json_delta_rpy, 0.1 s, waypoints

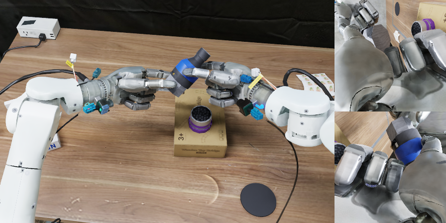R 563 51 286, 2 99 -16, -75 12 66, 54, tips -47 -135 234, -45 -201 235, -13 -144 130, 6 -146 130, 25 -150 123. L 545 84 261, -18 -98 -3, 75 -11 -65, 68, tips -44 125 238, -44 204 237, -12 143 138, 9 144 134, 28 149 125. Camera 25 52 849, 60 6 -80, 9 -100 0

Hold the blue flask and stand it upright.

{"right": {"grip": 0.12, "thumb": {"thumb_x": 0.0, "thumb_y": 0.2, "thumb_z": 0.0}, "index": {"index_x": 0.1, "index_y": 0.3, "index_z": 0.0}}, "left": {"position": {"x": 7.2, "y": 30.8, "z": 0.0}, "rotation": {"roll": 0.6, "pitch": 0.0, "yaw": -0.2}, "grip": 0.74, "thumb": {"thumb_x": 0.0, "thumb_y": 0.1, "thumb_z": 0.0}, "index": {"index_x": 0.0, "index_y": -0.1, "index_z": 0.0}}}
